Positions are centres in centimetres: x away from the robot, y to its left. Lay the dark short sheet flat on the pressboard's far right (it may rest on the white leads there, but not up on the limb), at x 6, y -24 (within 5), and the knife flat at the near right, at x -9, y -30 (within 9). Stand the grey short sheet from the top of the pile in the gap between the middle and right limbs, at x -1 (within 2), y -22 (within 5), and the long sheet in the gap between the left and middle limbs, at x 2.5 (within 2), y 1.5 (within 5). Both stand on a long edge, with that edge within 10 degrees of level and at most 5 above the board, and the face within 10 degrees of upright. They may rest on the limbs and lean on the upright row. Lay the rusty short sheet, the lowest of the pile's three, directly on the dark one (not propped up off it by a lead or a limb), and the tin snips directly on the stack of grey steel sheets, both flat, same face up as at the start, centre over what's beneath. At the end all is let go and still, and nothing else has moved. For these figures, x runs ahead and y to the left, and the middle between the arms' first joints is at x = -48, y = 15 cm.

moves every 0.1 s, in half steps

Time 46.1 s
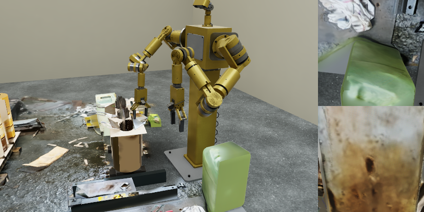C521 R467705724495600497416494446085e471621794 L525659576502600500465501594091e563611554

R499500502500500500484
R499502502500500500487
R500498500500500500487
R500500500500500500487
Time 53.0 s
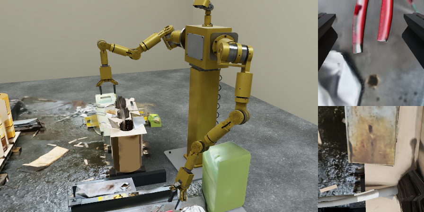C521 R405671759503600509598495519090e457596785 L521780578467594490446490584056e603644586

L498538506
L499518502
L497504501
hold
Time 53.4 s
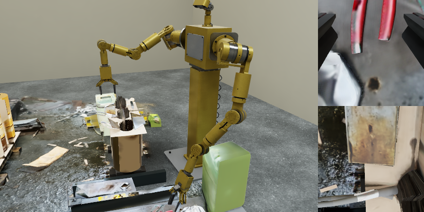C521 R405671759503600509598495519090e457596785 L521785579467594490447490584056e599645590

hold
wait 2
L497508501496504499506
L495514502494510494506
L491522507493514491500
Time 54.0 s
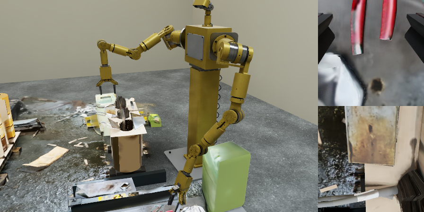C521 R405671759503600509598495519090e457596785 L521787579469594488451495587060e595646592

L484526503491516490500
L486526503494510494500
L485522505496504499500
L497520503
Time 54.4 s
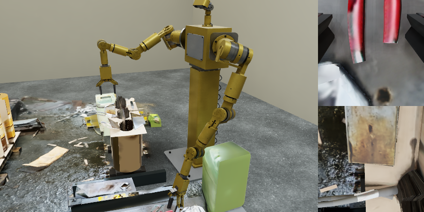C521 R405671759503600509598495519090e457596785 L519793579472595486456500590060e584646600

L497516501
L495508502
L495500502
hold
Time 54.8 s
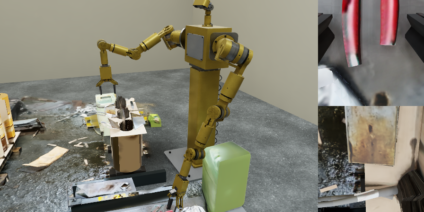C521 R405671759503600509598495519090e457596785 L519794580472595486456500590060e578645605

hold
hold
hold
L502500501500500500495
L502500501500500500495
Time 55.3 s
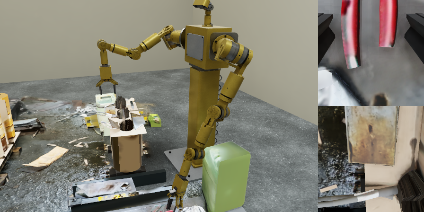C521 R405671759503600509598495519090e457596785 L518794580472595486456501590060e578645605

L502500501501500498494
L500500500501500498494
L496500501500500500494
L500500500500500500494
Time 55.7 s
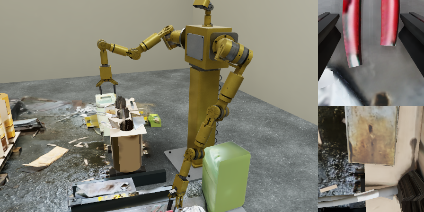C521 R405671759503600509598495519090e457596785 L518794580473595486456501590049e578645605

L502500501500500500494
L503502499500502500494
L501500498500500500494
L500500500500500500495
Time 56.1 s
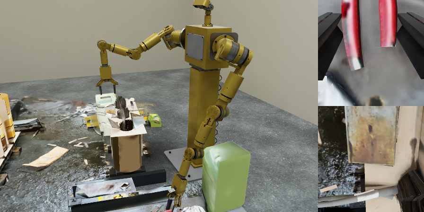C521 R405671759503600509598495519090e457596785 L517794580472595487457500590046e578645605

L502500501500500500495
L499500502500500500507
hold
hold
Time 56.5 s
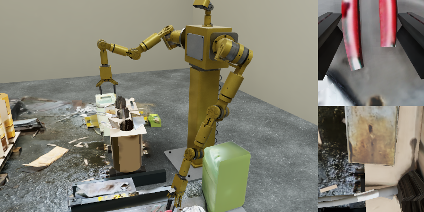C521 R405671759503600509598495519090e457596785 L517794580472595487457500590046e578645604

hold
hold
L502494505500500500490
L505488510
L523492531501498498490
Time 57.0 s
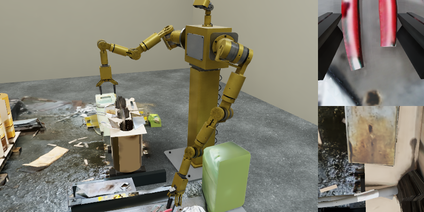C521 R405671759503600509598495519090e457596785 L518792582473595486456501590046e583646601

L534496548501498496490
L541500557504498495490
L540500559504498495490
L532500548
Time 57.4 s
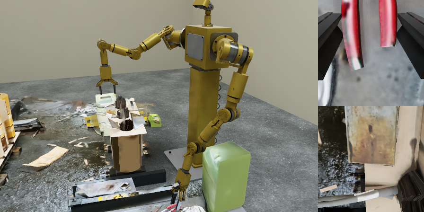C521 R405671759503600509598495519090e457596785 L525792592476596487455501589046e591647601

L524502538501498496490
L514502520
L503500510
hold
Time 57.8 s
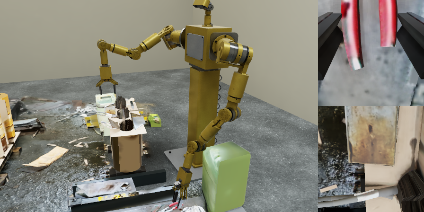C521 R405671759503600509598495519090e457596785 L528792596477596487455501589046e593647602

hold
hold
L497500501502500501517
L497500501500500500517
L487500493499500502514
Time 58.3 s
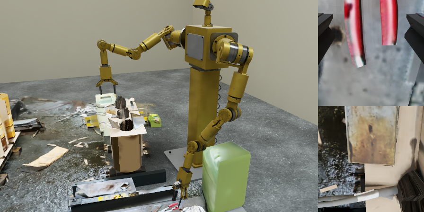C521 R405671759503600509598495519090e457596785 L528792596477597487454501589060e593647602

L476502489499500504500
L467504480496500505500
L454504481497500508500
L462506482
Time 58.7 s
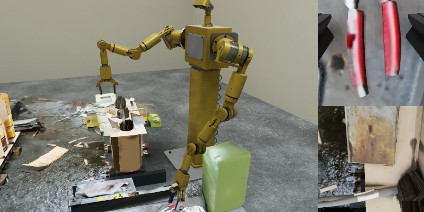C521 R405671759503600509598495519090e457596785 L522794592473595486454500589062e587647605

L472506488
L485504495
L494500500
hold
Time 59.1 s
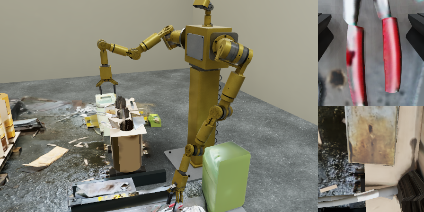C521 R405671759503600509598495519090e457596785 L519794591473595486454501589062e581646608

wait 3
L497500501500494500495
L496500501500486500495
L494500504500488500494
L494500504500496500494
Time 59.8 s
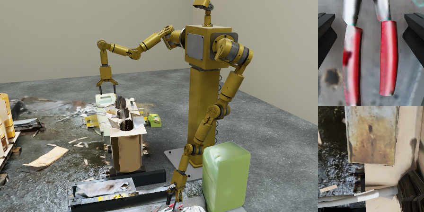C521 R405671759503600509598495519090e457596785 L519794591474595484448501585055e579645610

L497498503500500500494
L497498501500500500494
L500500500500498500494
L500500500500500500494
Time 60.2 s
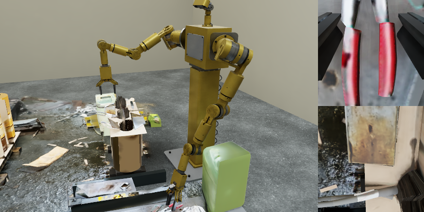C521 R405671759503600509598495519090e457596785 L518794591474595483447501585046e579645611

L500500500500500500494
L500500500500500500494
L500500500500500500495
L501500498500500500495
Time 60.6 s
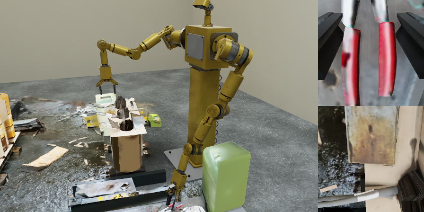C521 R405671759503600509598495519090e457596785 L518794591474595483448501585045e580645610

L504488501500500500460
L506474502
L509448505
L519430500
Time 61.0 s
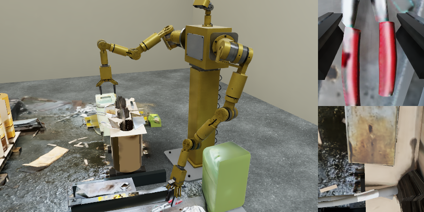C521 R405671759503600509598495519090e457596785 L518785593474595483448501586045e590647601

L514444503
L514466497
L507484498
L503496499
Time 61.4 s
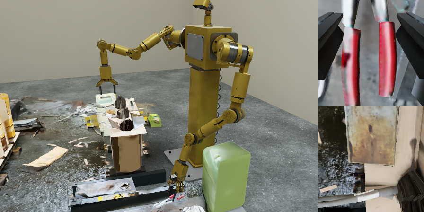C521 R405671759503600509598495519090e457596785 L520779593474595483448501585045e597647596

hold
hold
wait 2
L500498500
L500494500
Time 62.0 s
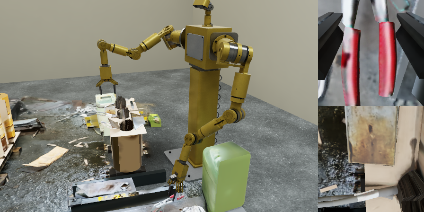C521 R405671759503600509598495519090e457596785 L520778593474595483448501585045e598647595

L500480500
L500468500
L500434500
L498402499
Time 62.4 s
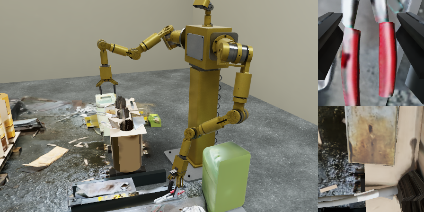C521 R405671759503600509598495519090e457596785 L520771593474595484448501585045e601646592

L487382508499510502490
L475370517501518503490
L464366523501526503490
L449362531499534504490
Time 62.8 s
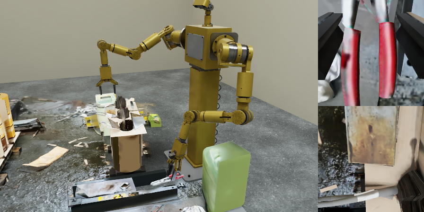C521 R405671759503600509598495519090e457596785 L516741597473595488462501593045e604643582

L441362534500536506490
L440362538500538506490
L441370551501544504490
L438376565501550504490
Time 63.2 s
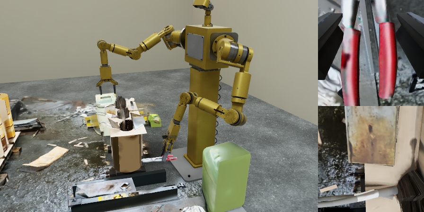C521 R405671759503600509598495519090e457596785 L505714607469595498494500600045e591639576

L437386586501556504490
L436396600501560504490
L438412614501564504490
L443426624501564504490
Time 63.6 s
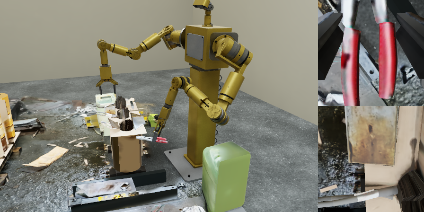C521 R405671759503600509598495519090e457596785 L495695629470595513541500591045e569633577

L446440627501558504490
L449450630501554503490
L449462630501546503490
L449470630503540503490
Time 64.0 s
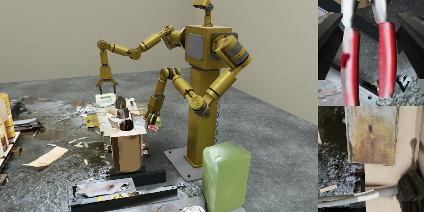C521 R405671759503600509598495519090e457596785 L485687656477594524572500569045e550625589

L454482630502534501490
L454488628502528501490
L454492628501526503490
L457496627501524503490
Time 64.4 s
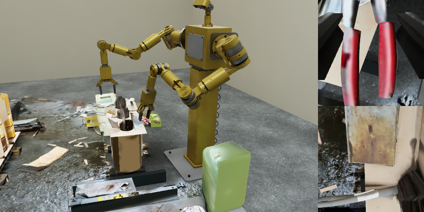C521 R405671759503600509598495519090e457596785 L475686683482594530585500552045e537617607

L461512614500520500490
L463524604500516500490
L473544571500506500490
L483558547
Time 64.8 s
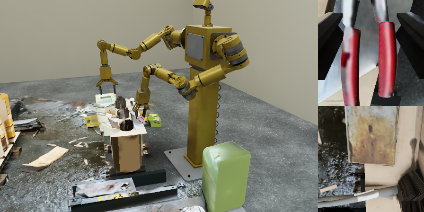C521 R405671759503600509598495519090e457596785 L468692701484593532590500544045e533610625

L494550523e499488527
L503532510e496490505
L498514495
hold
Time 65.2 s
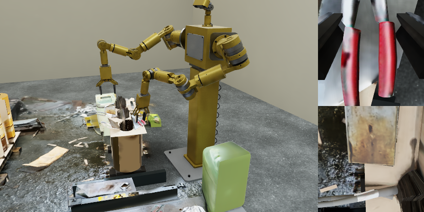C521 R405671759503600509598495519090e457596785 L468700704485593532590499544045e533608628

hold
hold
hold
L500498500500502500516
L500498500500502500516
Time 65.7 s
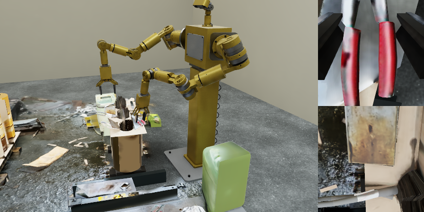C521 R405671759503600509598495519090e457596785 L468700704485594532590499543050e533608628

L500498500499500502515
L500500500500500500505
hold
hold
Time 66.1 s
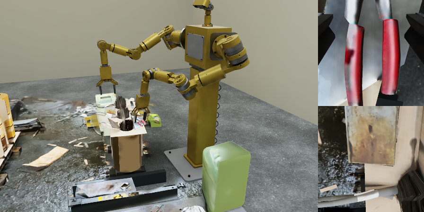C521 R405671759503600509598495519090e457596785 L467700703485594532590500544059e533608628

hold
L503490497
L503482492
L505460485
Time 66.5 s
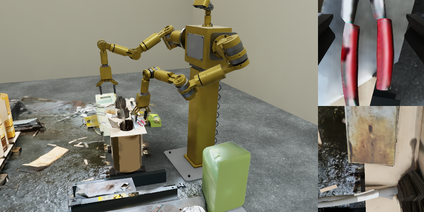C521 R405671759503600509598495519090e457596785 L469697702486594532590499543059e532608625

L511440474
L519428460e483486428
L525422447e485484418
L523430442
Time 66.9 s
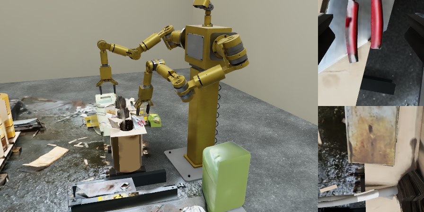C521 R405671759503600509598495519090e457596785 L473684695485594532590499544059e530606614

L519440452
L513462469
L505476480
L503490491
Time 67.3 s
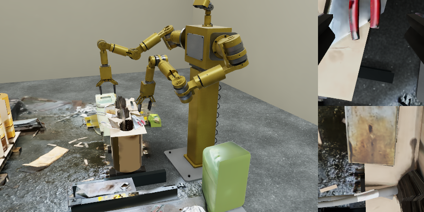C521 R405671759503600509598495519090e457596785 L477674688485594532590500544059e529605606

L499496497
hold
hold
hold
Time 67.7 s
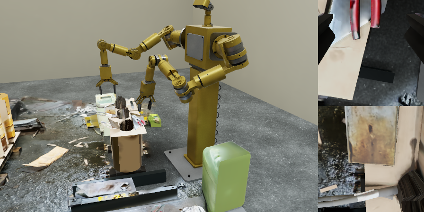C521 R405671759503600509598495519090e457596785 L477674688485594532590500544059e529605606

hold
hold
hold
hold
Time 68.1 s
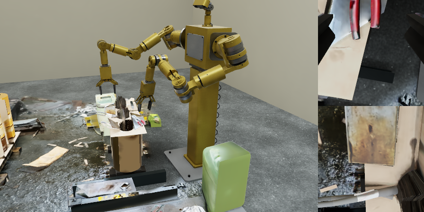C521 R405671759503600509598495519090e457596785 L477674688485594532590500544059e529605606

hold
hold
hold
hold
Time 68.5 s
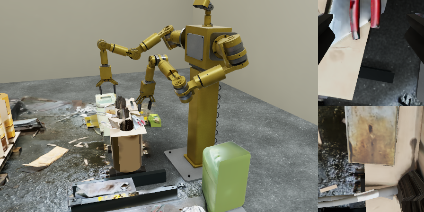C521 R405671759503600509598495519090e457596785 L477674688485594532590500544059e529605606

done
